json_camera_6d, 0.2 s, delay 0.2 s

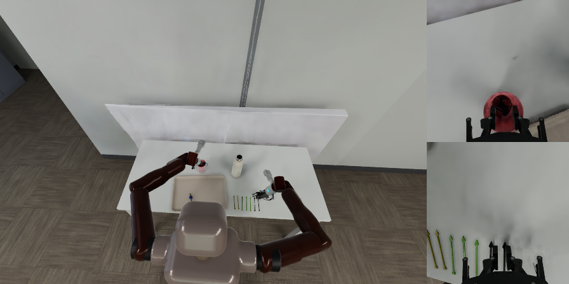R 308 377 1261, -28 52 80, 96 21 20, 13. L -90 151 1345, 15 20 97, 94 26 -20, 28. Camera 1232, 1 -63 -77
{"right": {"position": [0.308, 0.377, 1.261], "rotation": [0.062, -0.827, 0.558, 0.957, 0.209, 0.203], "gripper": 0.013}, "left": {"position": [-0.090, 0.151, 1.345], "rotation": [0.289, -0.946, 0.148, 0.945, 0.257, -0.203], "gripper": 0.028}}

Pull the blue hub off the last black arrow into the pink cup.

{"right": {"position": [0.271, 0.362, 1.233], "rotation": [0.073, -0.858, 0.509, 0.956, 0.205, 0.208], "gripper": 0.012}, "left": {"position": [-0.100, 0.167, 1.304], "rotation": [0.289, -0.947, 0.141, 0.944, 0.257, -0.205], "gripper": 0.027}}
